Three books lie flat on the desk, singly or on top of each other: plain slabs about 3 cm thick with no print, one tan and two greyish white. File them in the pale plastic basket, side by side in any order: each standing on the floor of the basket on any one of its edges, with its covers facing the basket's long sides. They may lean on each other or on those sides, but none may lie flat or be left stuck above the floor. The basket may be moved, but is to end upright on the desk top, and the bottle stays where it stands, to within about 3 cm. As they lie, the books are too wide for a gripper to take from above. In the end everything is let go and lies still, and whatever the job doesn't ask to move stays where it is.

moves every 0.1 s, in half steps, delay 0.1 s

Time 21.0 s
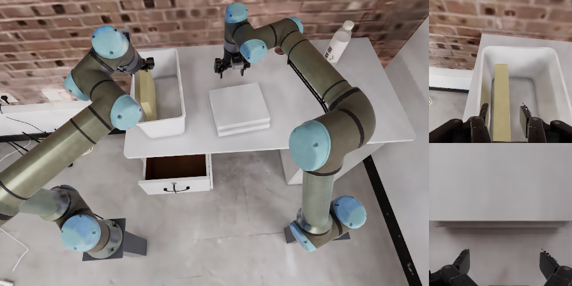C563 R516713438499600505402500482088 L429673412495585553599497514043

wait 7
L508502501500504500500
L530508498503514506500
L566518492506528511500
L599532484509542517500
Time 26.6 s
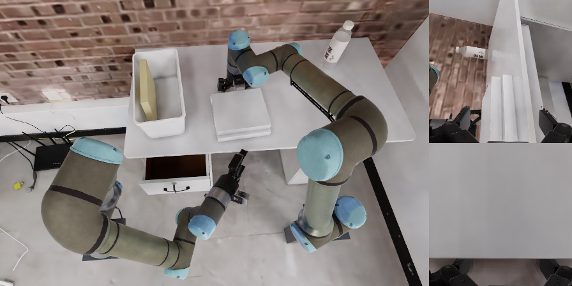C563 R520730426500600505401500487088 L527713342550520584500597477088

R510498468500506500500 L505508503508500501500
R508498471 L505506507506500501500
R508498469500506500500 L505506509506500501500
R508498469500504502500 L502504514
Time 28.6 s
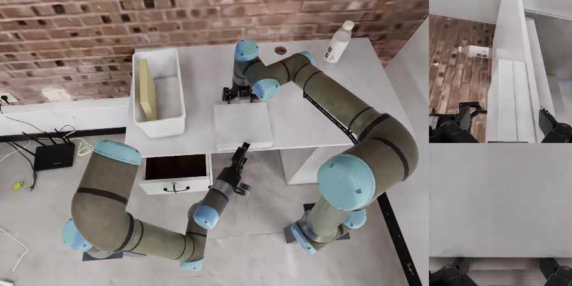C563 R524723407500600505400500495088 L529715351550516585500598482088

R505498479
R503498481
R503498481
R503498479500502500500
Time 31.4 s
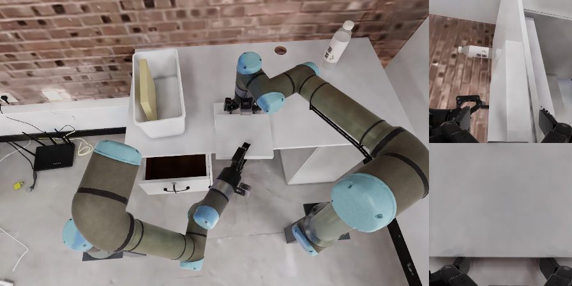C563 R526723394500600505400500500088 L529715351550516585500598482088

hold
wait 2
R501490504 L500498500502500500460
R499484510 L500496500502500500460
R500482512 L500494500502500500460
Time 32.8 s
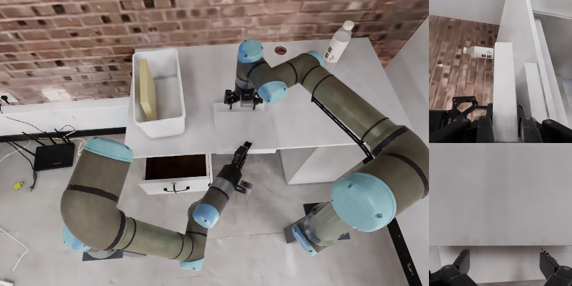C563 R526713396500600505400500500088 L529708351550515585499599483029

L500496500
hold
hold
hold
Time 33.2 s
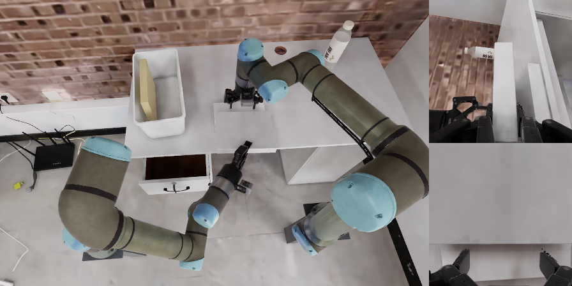C563 R526712396500600505400500500088 L529707351550515585500599483029

R493512548500498500500
R481544634500492500500
R478564671500490500500
R488548615500494500500
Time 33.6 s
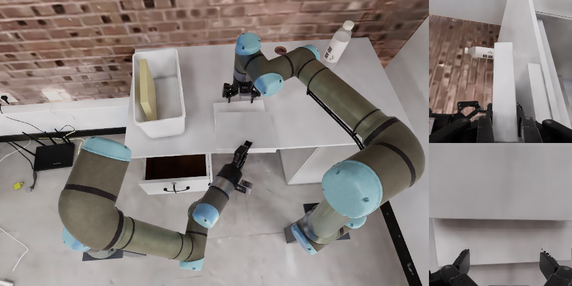C563 R524716409500600505400500497088 L529707351550515585500599483029

R497518535
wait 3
L502496500
L506492501496500501490
L515484504494502499490
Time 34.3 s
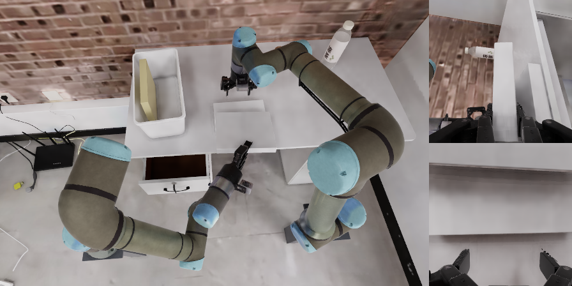C563 R523720418500600505400500496088 L530707351550515585500598483029

L523476507490504497490
L529470508487504496490
L532462510485504494490
L534456511481504495490
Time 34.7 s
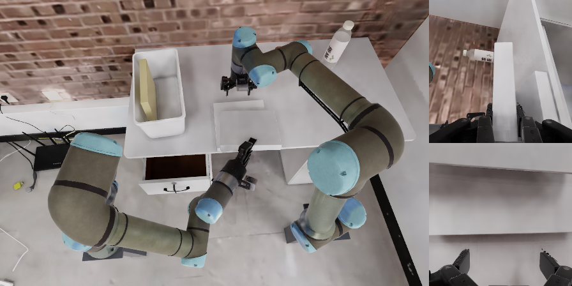C563 R523720418500600505400500496088 L534703352552520583501597476029

L532448513479504495490
L529442516475504494490
L521438517473504492490
L513434518469502492490
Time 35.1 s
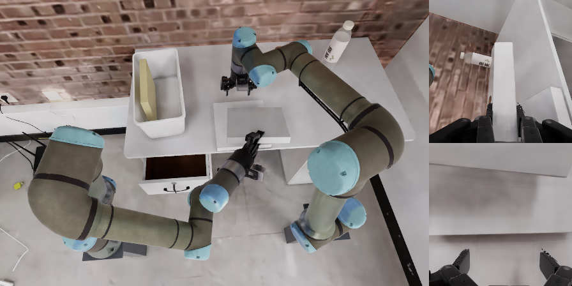C563 R523720418500600505400500496088 L540692355556530577504592461029

L503430518467500495490
L492426517465498495490
L478426515463496495490
L463426511461494494490
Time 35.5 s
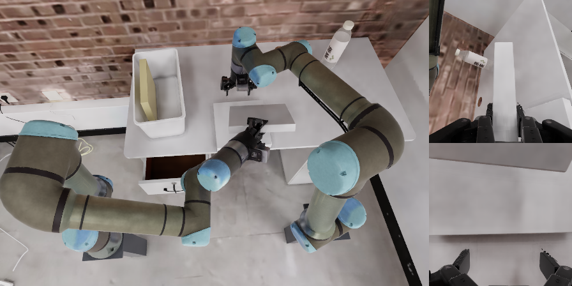C563 R523720418500600505400500496088 L539679358556544570507581442029

L451426509461492494490
L438428505461492496490
L427428501461490498490
L417432496461488498490
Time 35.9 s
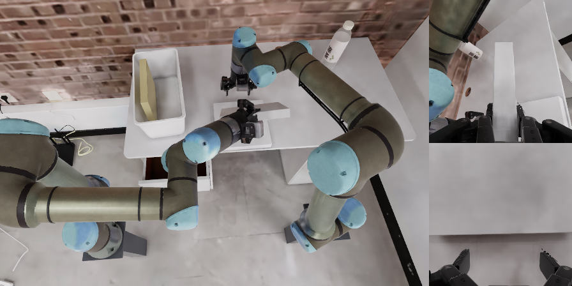C563 R523720418500600505400500496088 L531668360555557561512567427029

L412436493461486498490
L407442489463486497490
L409446485465486499490
L410454481469486498490
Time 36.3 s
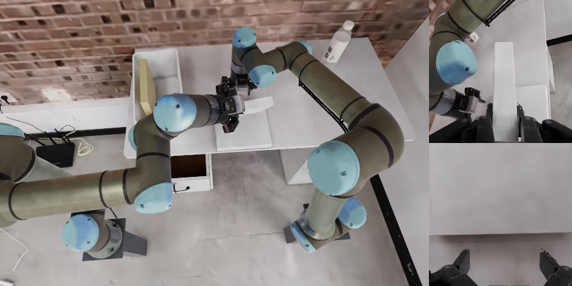C563 R523720418500600505400500496088 L515657358551570550519548414029

L416460480474486500490
L424466481478488499490
L437472485482490499490
L454480489486492500490
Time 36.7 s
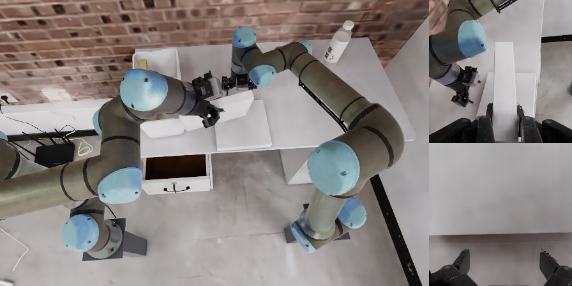C563 R523720418500600505400500496088 L500650355547577542526533410029

L471490492490496499490
L487494496
L496500499
hold
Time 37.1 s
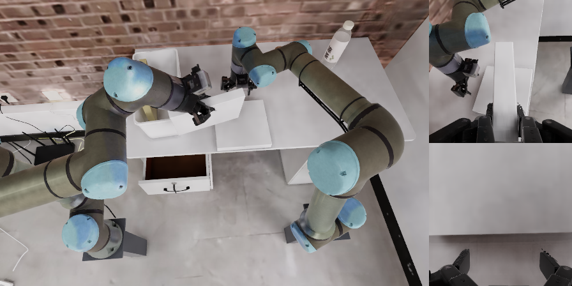C563 R523720418500600505400500496088 L495647354547579539529528408029

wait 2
L499500506500496500490
L493494523496486501490
L483486551492470499490
L471478579488454498490
L460474601487442496490
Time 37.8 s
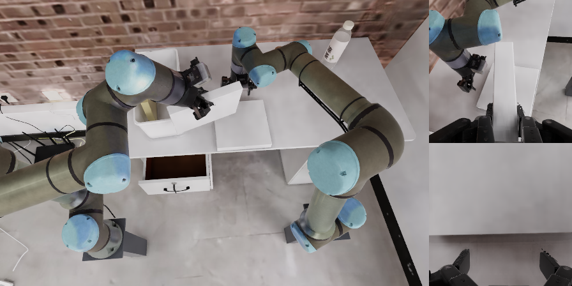C563 R523720418500600505400500496088 L493646359542581542539525411029

L446472617487432494490
L434470627487426492490
L420470633486420490490
L410470632486416490490
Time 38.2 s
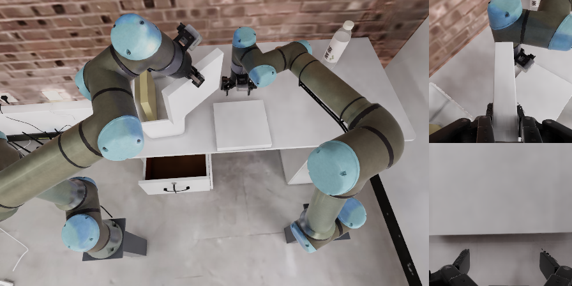C563 R523720418500600505400500496088 L481640383524583550578515439029

L401474628488416490490
L396478618493420491490
L396482606497426490490
L402486591497434492490
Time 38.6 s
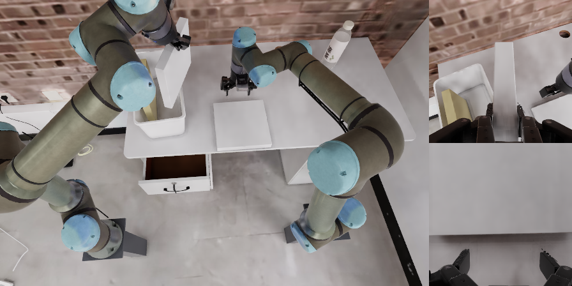C563 R523720418500600505400500496088 L462635405502585552599507484029

L416490573499444492490
L433494554499458496490
L458496532500474498490
L480498515500488500490
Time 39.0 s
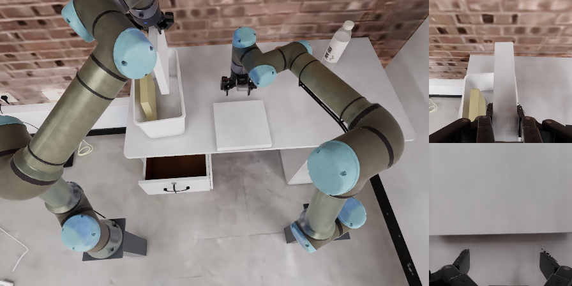C563 R523720418500600505400500496088 L450633415491586551599503511029

L496500503
hold
hold
hold
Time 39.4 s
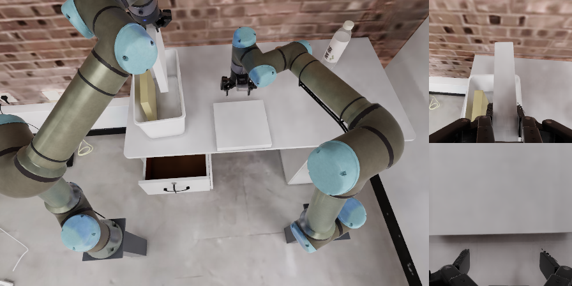C563 R523720418500600505400500496088 L449633416490586551599503515029

hold
L507520503498500502490
L524576511497500508490
L543648518496500515490
L551708515495500523490
L541722502495500523490
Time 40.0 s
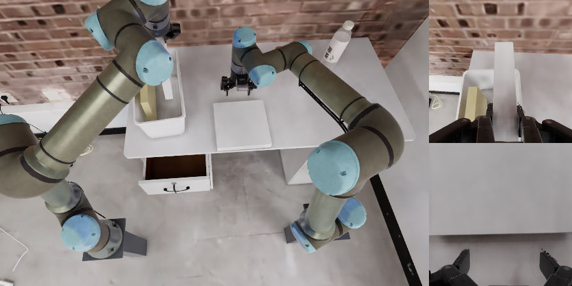C563 R523720418500600505400500496088 L455655419483586549598511515029

L523702493495500523490
L511642490496500515490
L503566495499500508490
L502520500
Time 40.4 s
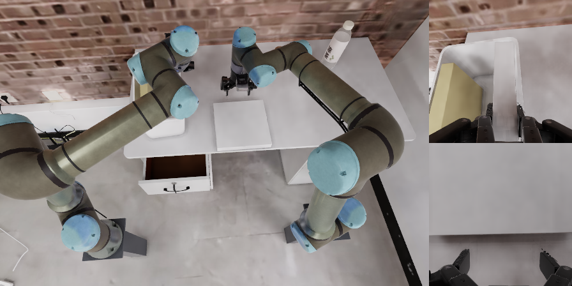C563 R523720418500600505400500496088 L458682417474584547597522514029

hold
L500504500
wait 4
L500508500
L500512500
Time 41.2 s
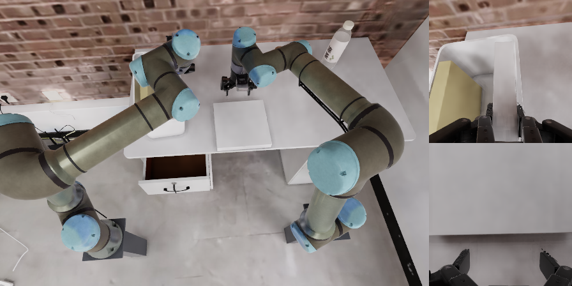C563 R523720418500600505400500496088 L458683417474584547596522514029

L500512500500500500514
L500508500500500500514
L502502502500500500514
L504500501500500498509
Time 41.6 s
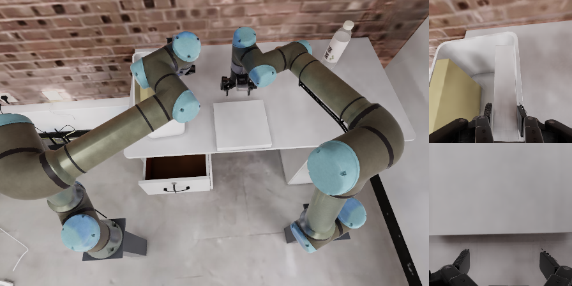C563 R523720418500600505400500496088 L458685417473584547596522514044

L506488501
L508478499
L506470501
L506470501
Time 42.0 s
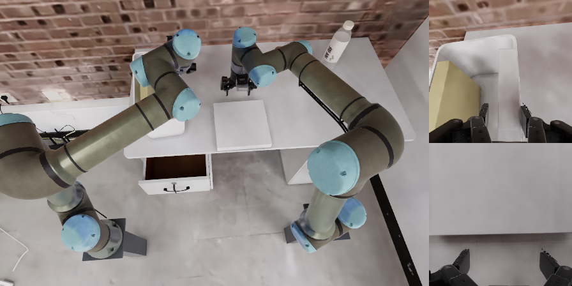C563 R523720418500600505400500496088 L459682418474584547597522514043

L506472501
L506470499
L508472499
L506470501
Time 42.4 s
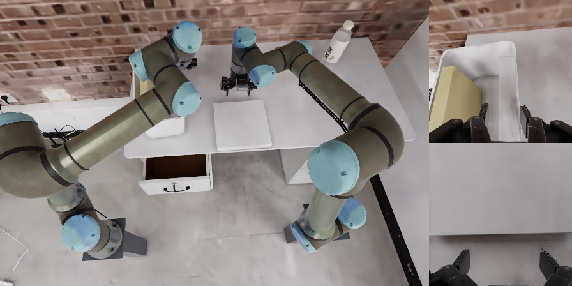C563 R523720418500600505400500496088 L460677418474584547597522514043

L506472501
L506470501
L506472501
L508470501
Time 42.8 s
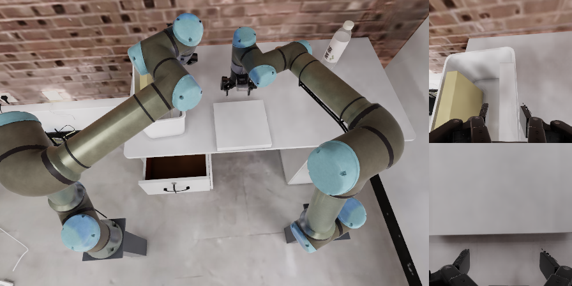C563 R523720418500600505400500496088 L461672418474584547597522514043

L504482499
L502492500
hold
hold
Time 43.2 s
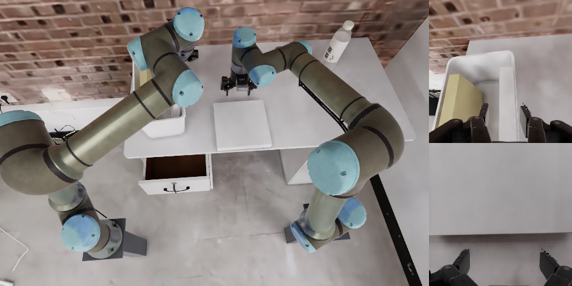C563 R523720418500600505400500496088 L462669418474584547597522514043

hold
L506502497500502502500
L521506493500510502500
L544514483503522506500
L569522472503534506500
L587526459505544509500
L601532447506554511500
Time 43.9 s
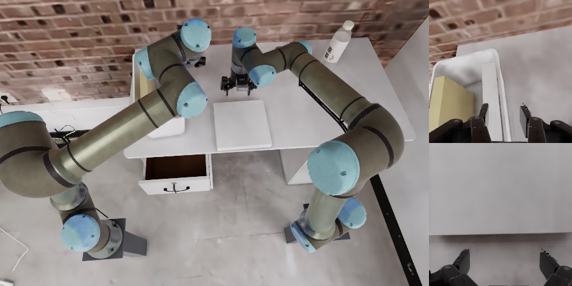C563 R523720418500600505400500496088 L470672415479583552597525500043

L612536433508562515500
L615540418510566515500
L616542406514570516500
L612546395517572518500
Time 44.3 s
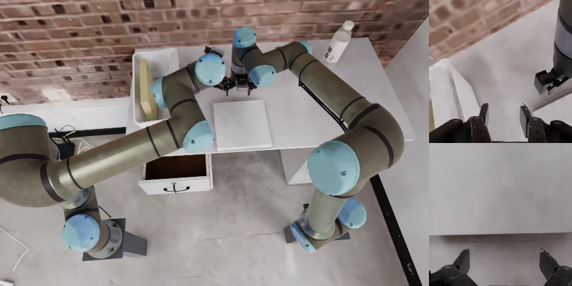C563 R523720418500600505400500496088 L491679402494578562588534466043

L606544383519574519500
L595544375521572521500
L582544369523572521500
L568542371525568519500
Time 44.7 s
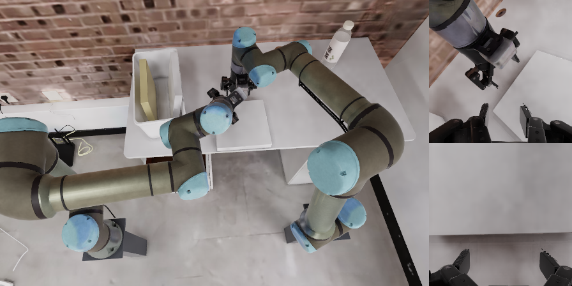C563 R523720418500600505400500496088 L511688378518570569555552434043

L554540373525564519500
L539536379525558517500
L526532387525554517500
L516528401524548513500
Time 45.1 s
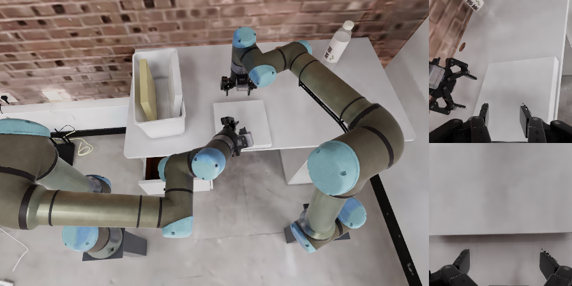C563 R523720418500600505400500496088 L519695359535563569525565428043

L510524416522540511500
L502518433517532508500
L501512449513524506500
L498506470508514503500
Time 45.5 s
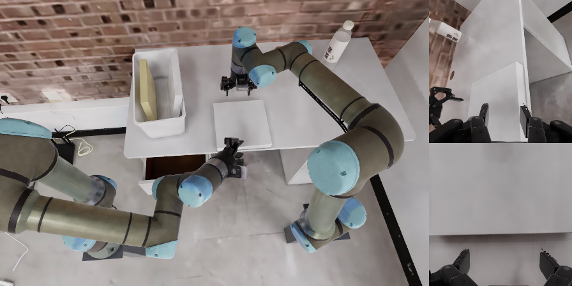C563 R523720418500600505400500496088 L521699344548557567503575434043

L500502486504506501500
hold
hold
hold
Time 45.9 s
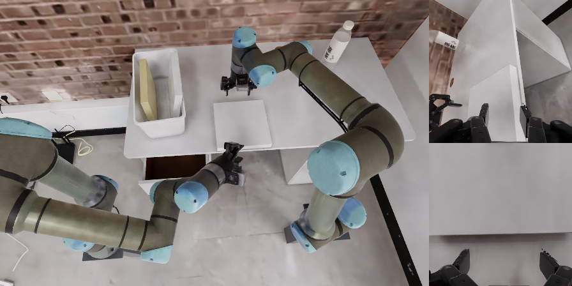C563 R523720418500600505400500496088 L521700341550556566500577436043

hold
R500504500 L502510500506500499540
R500508500 L506520501514500500540
R500518500 L508530503518500501540
R500524500500498500500 L508530503518500501532
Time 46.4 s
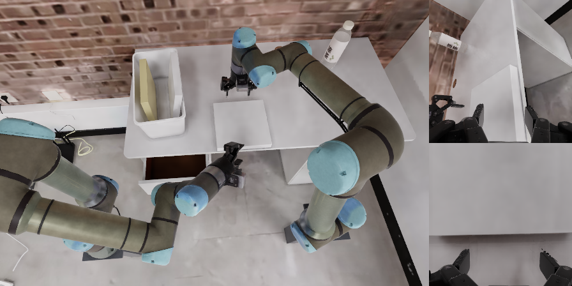C563 R523721418500600505400500496088 L521702341550552569500580440062

R500528498 L507530503518500499520
R500528498500496500500 L508530503520500499508
R500528498 L508532503520500501500
R500528500 L508532503520500501500
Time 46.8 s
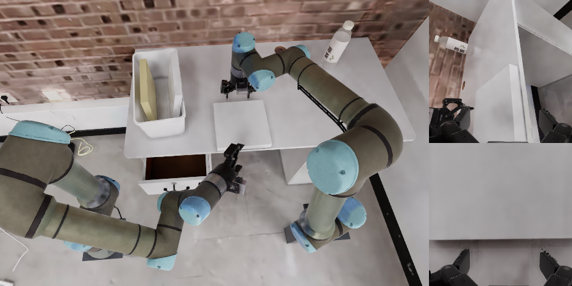C563 R523726418500600505400500494088 L523707342551542575500587451088

R499524496 L508532503518500501500
R499520494 L508530503518500501500
R500512484 L508530503518500501500
R501504480 L507530503520500501500
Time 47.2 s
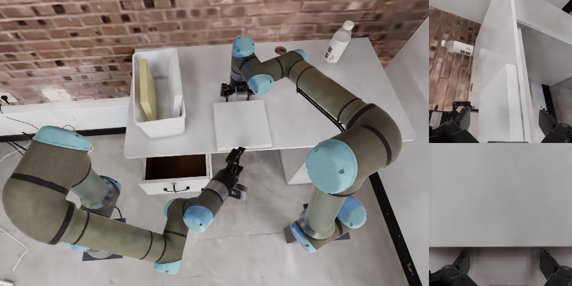C563 R523730417500600505400500494088 L524712342551534579500592460088

R504500473 L508532503520500501500
R504496475 L508532501518500501500
R506498473500502500500 L508532501518500501500
R504498475 L508528503518500499500
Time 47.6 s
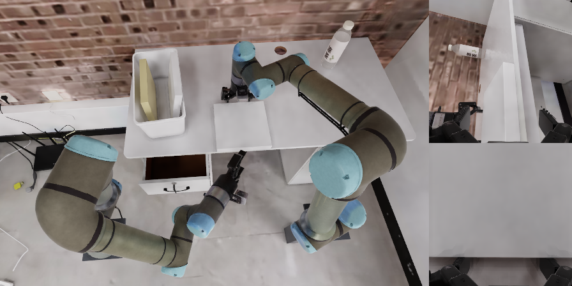C563 R524730413500600505400500494088 L526717343551525583500596471088

R504498483 L507518503512500500500
R504498483500504500500 L507516505510500501500
R503498481 L507514509510498501500
R503498481 L505514509508498501500
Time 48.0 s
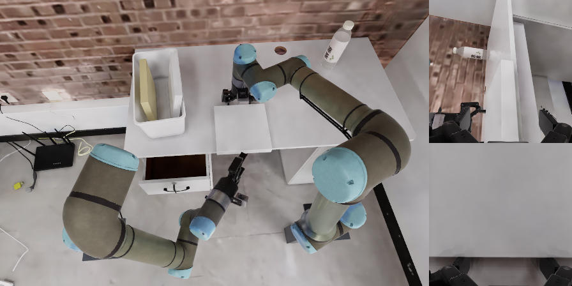C563 R524730409500600505400500496088 L527721343551517585500598480088

R502498486500502500500 L504508514
R502498488 L502506514
R504498483500504500500 L505504518502500500500
R502498488 L504506514
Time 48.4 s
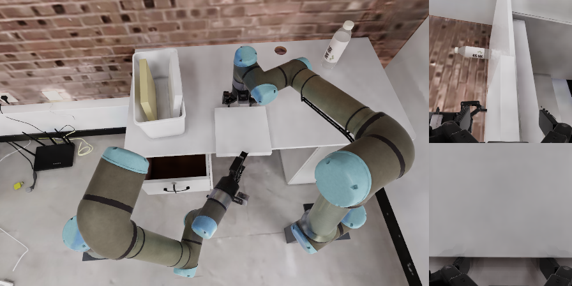C563 R525730407500600505400500497088 L528722345550516585500598482088

R502498488 L504504514
R502500488 L504502514
R502500486 L504502514
R502500488500502500500 L504502512
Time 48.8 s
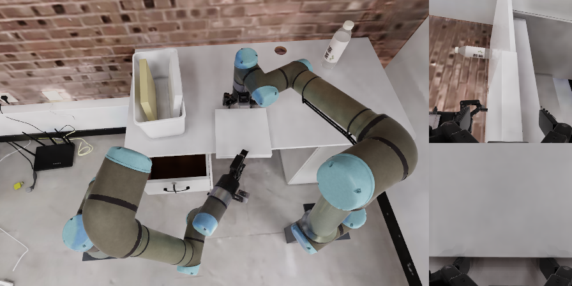C563 R525730405500600505400500498088 L528722348550515585500598483088

R501498490 L501504510
R501498492 L501502510
R501498492 L501504510
R501498492 L503502508
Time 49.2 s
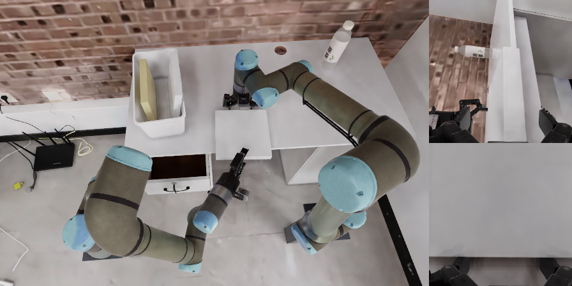C563 R525730404500600505400500499088 L528722349550515585500598483088

R501498492 L503504508
R501498492 L503502506
R501500492 L501502508
R501500492 L503502506
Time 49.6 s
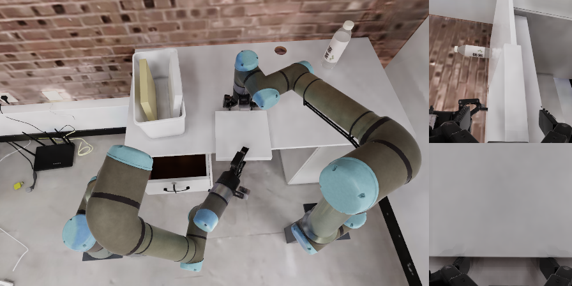C563 R526730402500600505400500499088 L529722351550515585500598483088

R499500494 L501502508
R499498494500502502500 L503504506
R499498494 L501502506
R501498494 L503502504
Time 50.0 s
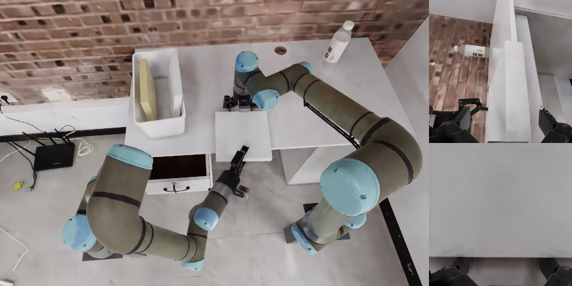C563 R525730401500600505400500500088 L529722352550515585500598483088

R501498496
R501498494
R501498494
R501500494
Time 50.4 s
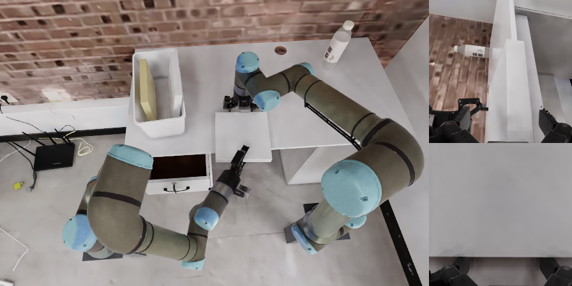C563 R525730401500600505400500500088 L529722352550515585500598483088

R501500496
hold
hold
hold
R501492504 L500498500500500500460
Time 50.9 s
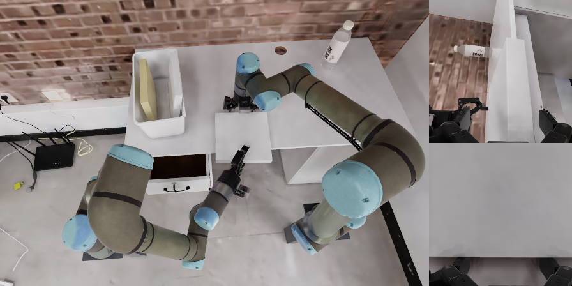C563 R526730400500600505400500500088 L529723352550515585500598483088

R499484510 L500494500500500500460
R500482514 L500492500500500500460
R500478514 L500484500500500500460
R502476512 L498480500500500500460
